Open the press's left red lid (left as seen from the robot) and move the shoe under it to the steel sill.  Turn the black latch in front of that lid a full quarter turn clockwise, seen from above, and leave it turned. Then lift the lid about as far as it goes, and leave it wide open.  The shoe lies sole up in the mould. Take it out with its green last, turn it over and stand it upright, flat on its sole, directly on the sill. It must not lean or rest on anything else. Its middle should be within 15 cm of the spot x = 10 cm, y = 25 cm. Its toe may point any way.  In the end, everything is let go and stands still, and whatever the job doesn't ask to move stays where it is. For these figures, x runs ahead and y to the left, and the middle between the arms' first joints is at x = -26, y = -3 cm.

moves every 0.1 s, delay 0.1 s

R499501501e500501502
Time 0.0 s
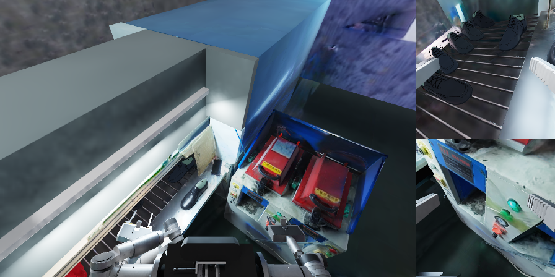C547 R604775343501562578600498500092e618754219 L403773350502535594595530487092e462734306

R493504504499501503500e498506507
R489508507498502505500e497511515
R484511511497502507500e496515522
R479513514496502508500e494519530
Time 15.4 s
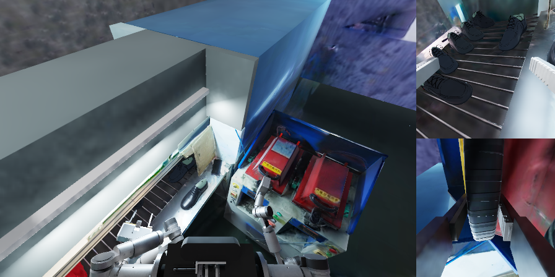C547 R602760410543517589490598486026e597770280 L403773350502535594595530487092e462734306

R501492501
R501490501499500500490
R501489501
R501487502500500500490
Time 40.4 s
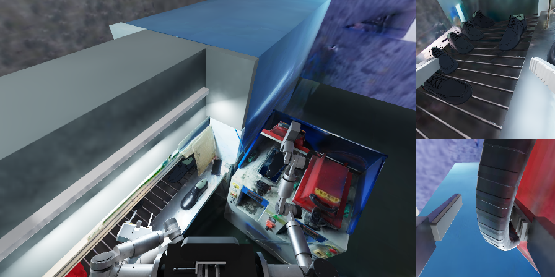C547 R627676443542513590492599489056e596725336 L403773350502535594595530487092e462734306

R499503499
R499503499
R499503499e492504498
R499503498501500499500e491505497
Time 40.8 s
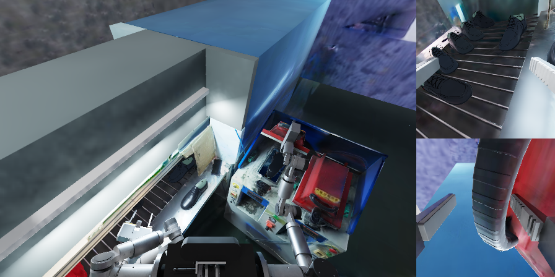C547 R627677443542512590492599490057e595727335 L403773350502535594595530487092e462734306

R498503499
R498503499
R499502499
hold
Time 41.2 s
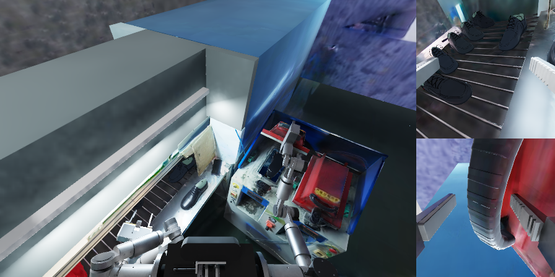C547 R626678442543511590493599491057e594728334 L403773350502535594595530487092e462734306

hold
hold
R495499498499500499500e497500500
R482496492498498496500e488501499
R466492483497496493500e478503497
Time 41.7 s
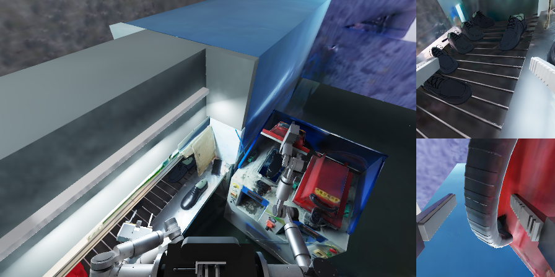C547 R624677440542511590496599490057e590729334 L403773350502535594595530487092e462734306

R453491474496494491500e469504494
R445490465495492489500e461504491
R443491458495492488500e456503488
R444493452495492489500e454502484
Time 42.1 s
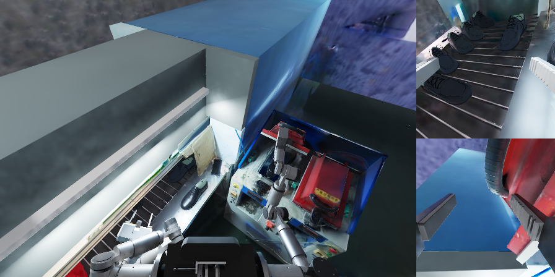C547 R605673428536511593511598484057e578730331 L403773350502535594595530487092e462734306

R448497448495491490500e454501482
R455500448495490492500e457500480
R463503452495491494500e462498480
R471504459497492495500e469498482
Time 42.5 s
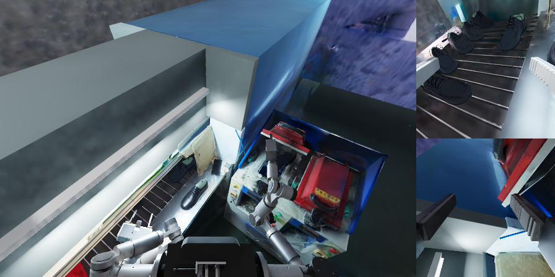C547 R584672407525514596528594479057e560730324 L403773350502535594595530487092e462734306

R479504468498494497500e477499485
R487503481498497498500e486498491
R495501493e494499497
hold
